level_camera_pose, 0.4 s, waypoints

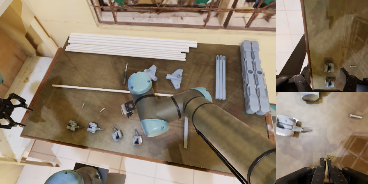R -34 754 254, 0 100 1, -33 0 94, 6. L -545 640 220, 42 91 -8, 21 -1 98, 65. Camera 811, -8 89 45, 100 9 0
R491689313500600501467500594006 L364660305542591492521499598065

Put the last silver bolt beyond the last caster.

R486697316501600501467500594000 L364660305542591492521499598066
